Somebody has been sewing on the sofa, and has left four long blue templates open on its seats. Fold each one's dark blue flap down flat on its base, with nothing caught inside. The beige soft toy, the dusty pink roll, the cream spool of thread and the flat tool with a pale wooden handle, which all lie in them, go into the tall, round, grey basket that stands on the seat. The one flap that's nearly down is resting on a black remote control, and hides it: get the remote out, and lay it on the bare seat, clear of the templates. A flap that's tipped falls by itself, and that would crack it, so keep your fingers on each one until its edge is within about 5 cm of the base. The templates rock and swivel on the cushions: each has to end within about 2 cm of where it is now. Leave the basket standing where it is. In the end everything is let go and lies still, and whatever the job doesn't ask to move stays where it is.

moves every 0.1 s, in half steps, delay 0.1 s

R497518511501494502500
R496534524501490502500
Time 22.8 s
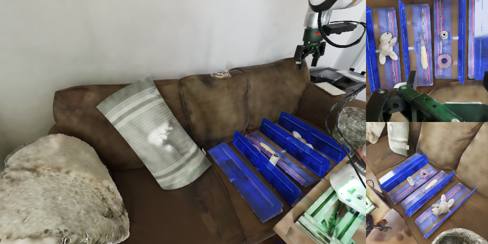C536 R642568449514598485408507461089e661472346

R491558536501482504500
R489576542499478504500
R489586542500474506495
R489590542500472506495
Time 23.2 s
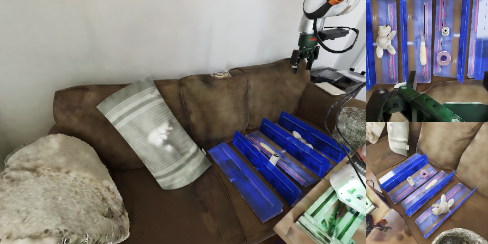C536 R641575453514598487411506454088e659472351

R487590537500472508493
R484590533500472508500
R485590529500470508500
R484590527501470510500
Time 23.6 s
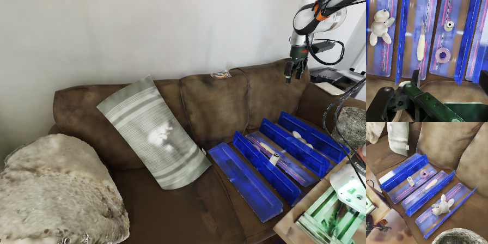C536 R639589459513598489418505442081e656474360

R485590523501470510500
R487590520501470510500
R488592518500470508494
R488592516502470508494
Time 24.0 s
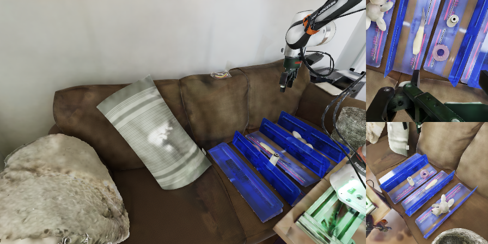C536 R638602462512599491428502431080e653476368

R487594514502470508493
R487594512501470510500
R488594509501468510500
R488594509501468510500
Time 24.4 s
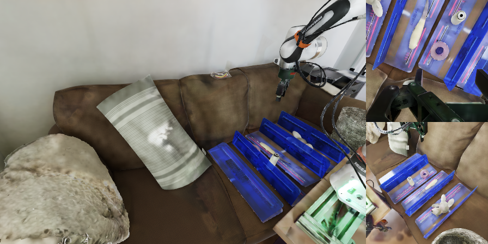C536 R636616464510599492439500421073e649479376

R489594507502468508495
R489594507502470508495
R491594505503470510494
R491594505503470510500
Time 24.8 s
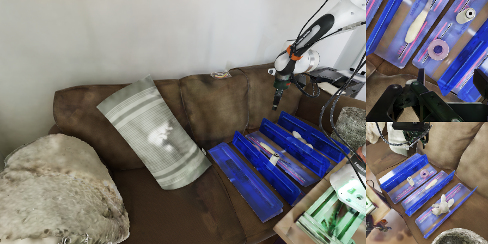C536 R634630465508600494452499412068e646484385

R494594502503468510500
R494594502503468510500
R494594500501468510495
R494594500500470508495
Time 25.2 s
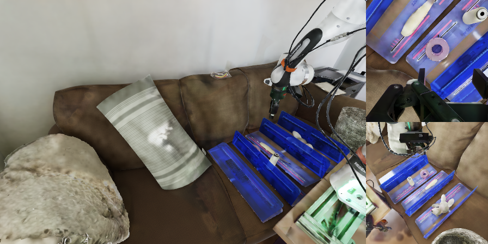C536 R633644464505600496467497406066e644491394

R492594502502470508494
R491594505503470510500
R491596505503470510500
R493596506503468510500
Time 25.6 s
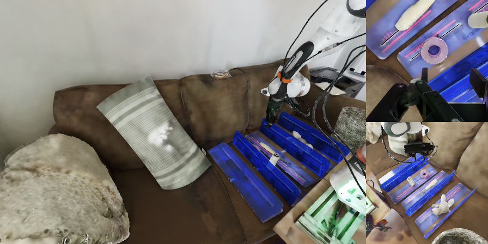C536 R633658462502600496481496402059e645499403

R493596506502468508500
R493596506504468507500
R493596504504468507493
R491598505504468507493
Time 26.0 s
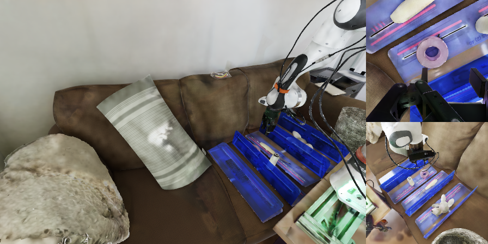C536 R632672461499600496496496400059e646509411

R493598504502470508493
R491592505502472508500
R494570508504480507500
R494558508504484507500
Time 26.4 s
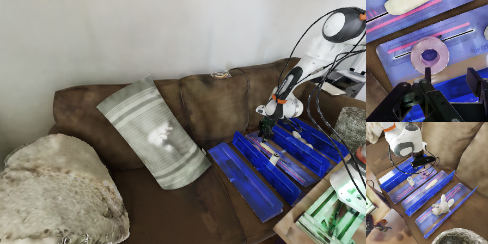C536 R631686459497600496510496401051e647520418

R493548506503488505500
R493540506503490503500
R493536504503492503500
R495528505503492503500
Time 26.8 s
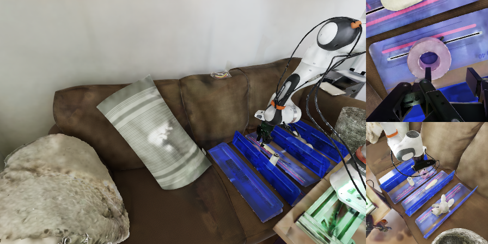C536 R631693458496600496514497401051e648527421

R495524503503494503500
R497520503503494503500
R498518501503496503500
R498518499
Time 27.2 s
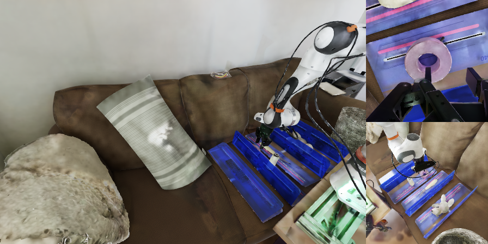C536 R630696458495600496516497401051e648530422

R498518499
R499512502
R499508504
R498504507
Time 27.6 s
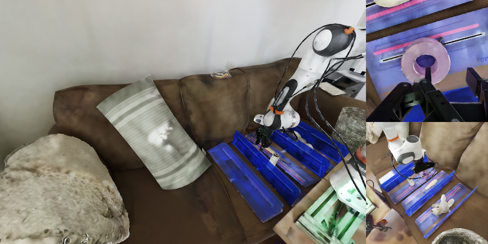C536 R630699456495600496516497401051e648532422

R498500507
R498500507
R500500506
R499500504
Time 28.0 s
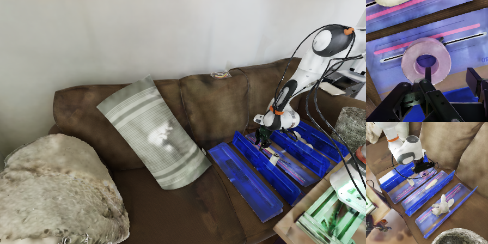C536 R630699457495600497516497401051e648532423

hold
hold
hold
hold
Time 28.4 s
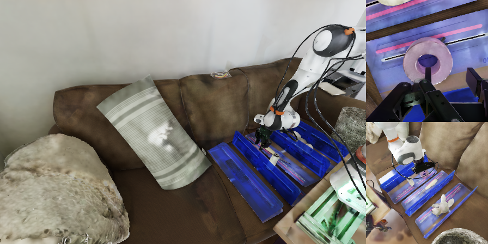C536 R630699457494600497517498402051e649533423

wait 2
R496520501
R495538503
R493556504
R493568504
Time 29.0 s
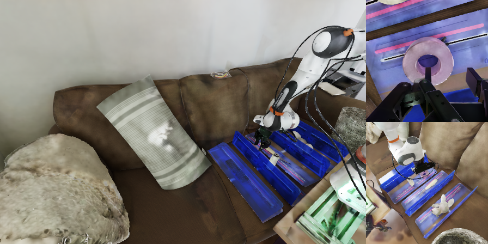C536 R630701457494600497517498402051e649535423

R493568504
R493562504
R494554502
R494548502
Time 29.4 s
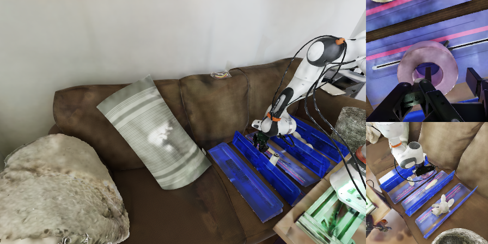C536 R629710457493600497517498401051e649543425

R496530501
R499516498
R499506498
R501500498
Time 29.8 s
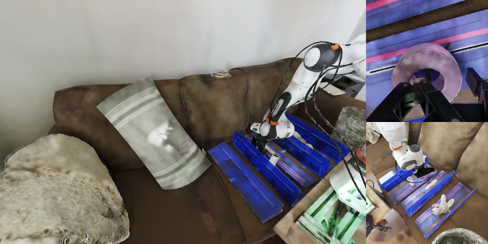C536 R628715456493600497517498401051e648548425

R502498499501498496460
R502496499501498496460
R503494497501498496460
R504494499501498496462
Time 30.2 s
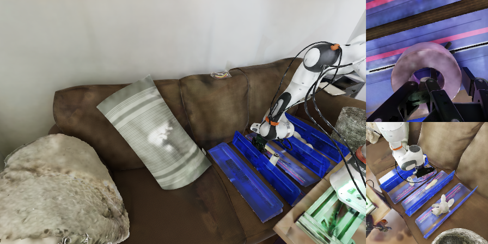C536 R628715456493600497517498402033e648548425

R507492494501500496472
R508492492501500496475
R509472487499500496477
R510450483499500496477
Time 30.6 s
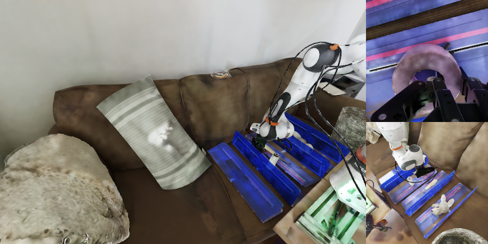C536 R628715456493600498518499402023e648547425

R512412482499500496477
R514376484
R513362488
R514360490
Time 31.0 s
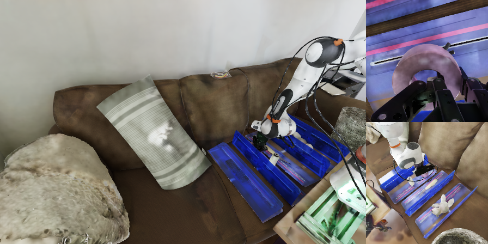C536 R628707457493600499519500402023e648541424

R514382490495504497490
R513404488493504498490
R510434485493504498490
R509458481493504498490
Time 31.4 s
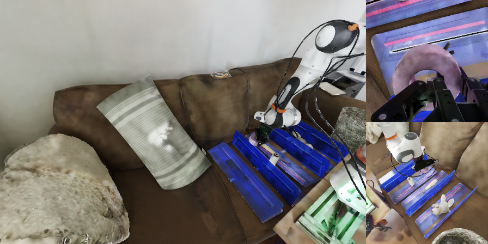C536 R628693459493600500520501402023e649528421

R506472478493504498490
R504480478493504498490
R503482481493504498490
R503482487
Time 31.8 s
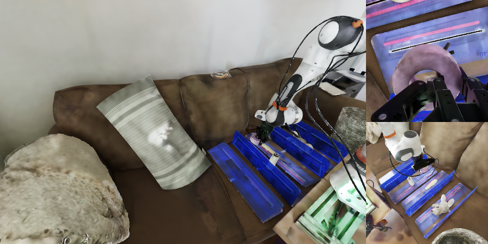C536 R629691458494600499519500402023e649525420

R502484493
R503488497
R502494499
hold
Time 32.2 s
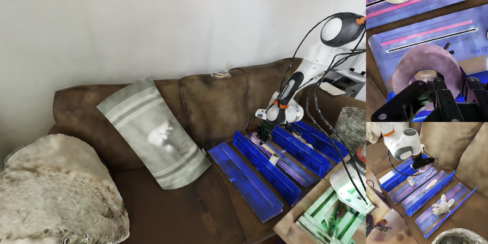C536 R629689457495600497518498402023e649523419

R500504500
R498506501
R498506501
R499506502
R499506502
R499506502
R499506502
R499506502
R499506502
R499506502
R499504502
R499504504
R499502504
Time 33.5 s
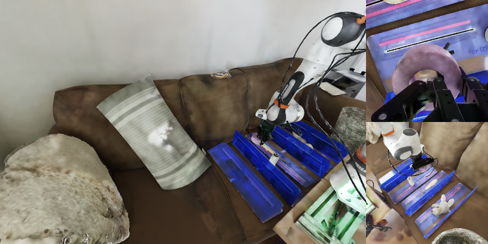C536 R629689456495600497518497402022e649523419

R499502504
R499502504
hold
hold
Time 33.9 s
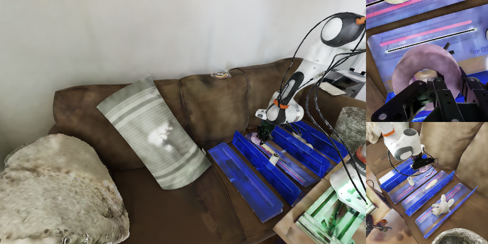C536 R629689456495600497518498402022e649523419

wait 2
R502472493
R505446486502500501490
R534406489506502500490
R561370490508506498490
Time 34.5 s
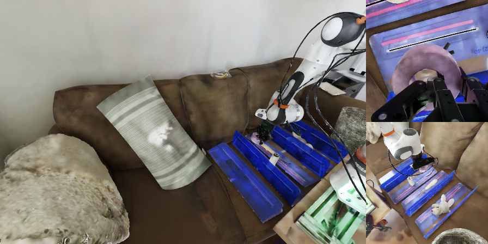C536 R629688457494600498518499402022e650521419

R592360494510508497490
R609360496510508497490
R608382494509506495490
R601402492507504496490
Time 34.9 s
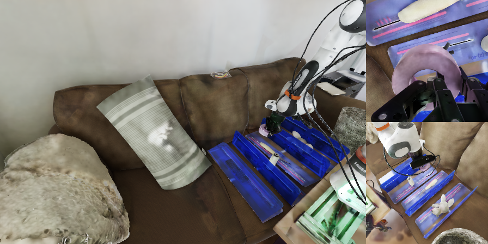C536 R641672460495600504513505401022e657509413

R591418492507502496490
R585428494507502496490
R584432496508502498490
R585434500508502498490
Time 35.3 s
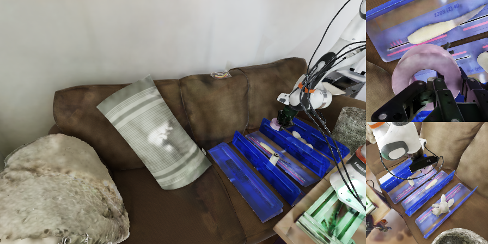C536 R655662462496600509510509401022e664501406

R585434502508502498490
R585436502510502497490
R585438502509502495490
R583440501509502495490
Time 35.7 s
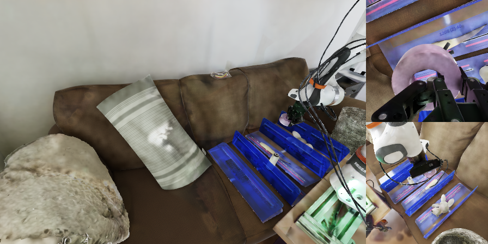C536 R668655465498599513507514401022e671497401

R583444503509502495490
R582446503510500497490
R583448503510500497490
R586450504509502495490
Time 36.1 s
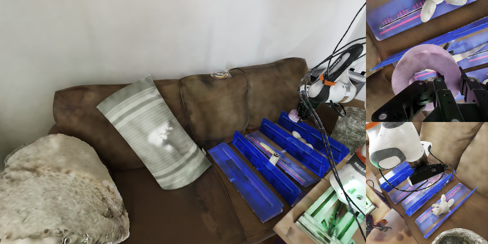C536 R681649468500598518505518402022e677494397

R589452507509502495490
R587454510511502495490
R589458514511500495490
R590460513511500493490
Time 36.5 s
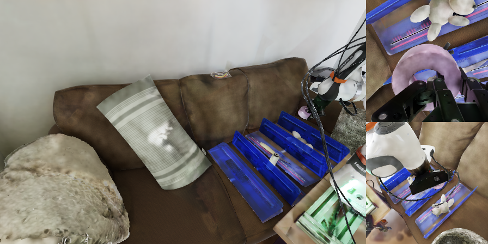C536 R694644469502597523502523403022e683492392

R590464513511500493490
R589466516511502493490
R589468516511502493490
R589472516511500493490
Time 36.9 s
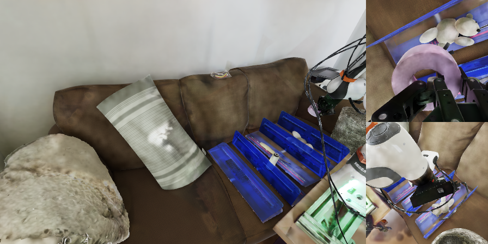C536 R709640472505596528500528404022e688492389

R591478515511500493490
R591482517511500493490
R591488517511500493490
R592492519511500495490
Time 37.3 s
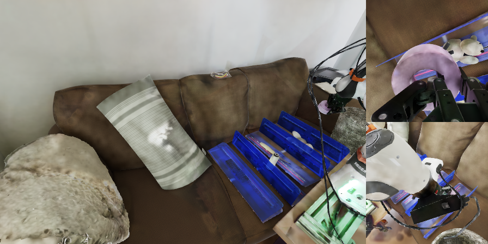C536 R723636473509594533500533406022e693493386

R592494519511500495490
R594494520511500493490
R594496520511500493490
R593498521511500493490
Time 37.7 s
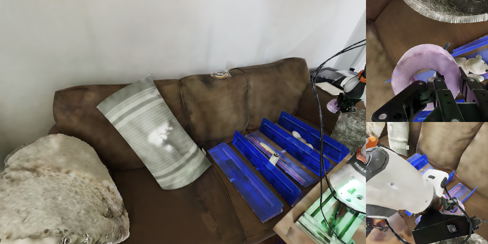C536 R737635475513592537499538407022e699495384

R593500521511500493490
R594502518509500494490
R594506518507500496490
R594510518505500497490
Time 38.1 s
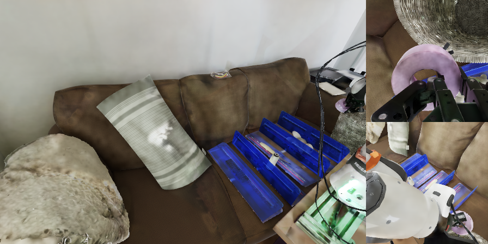C536 R751634477517590541499542409022e706499383

R593516516502502499490
R593522514497502503490
R590534513489502507490
R590542511484500510490
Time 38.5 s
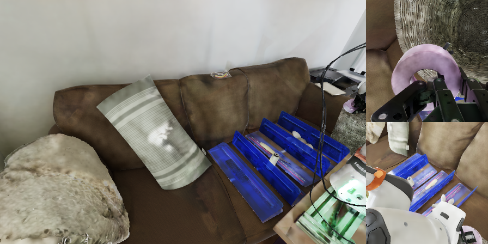C536 R765636477518589542496543410022e713505381

R578560504477500516490
R564576499471500522490
R542590495467500525490
R524598496466500528490
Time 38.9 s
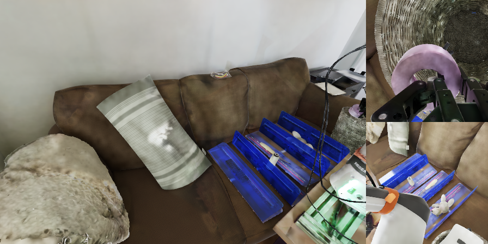C536 R776644475512595529492530405022e720513380

R509602495470500527490
R499604498472500526490
R496602499475498523490
R498600499477498521490
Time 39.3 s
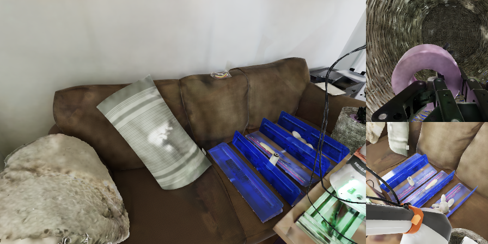C536 R778658472500599513488513402022e724526384

R498600499480498518490
R498598499483498515490
R498598501487498512490
R498598501489498511490
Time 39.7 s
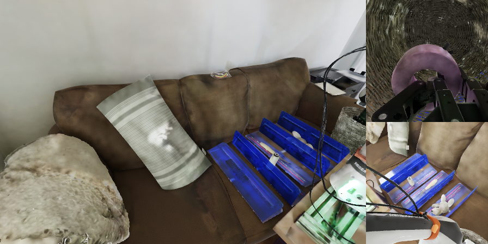C536 R777672469493600503487502401022e725539389

R497596503492498510490
R497594505494498508490
R498568507496498507490
R498560509497496505490
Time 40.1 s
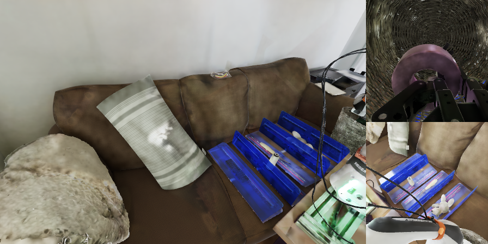C536 R777686468490599498487497401022e725552392

R496550509499496504490
R496546507
R493538506
R493532504
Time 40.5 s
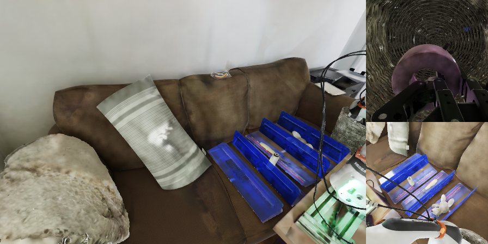C536 R777694468489599498487496401022e724561393

R491526505
R490522503
R490520503
R490514503
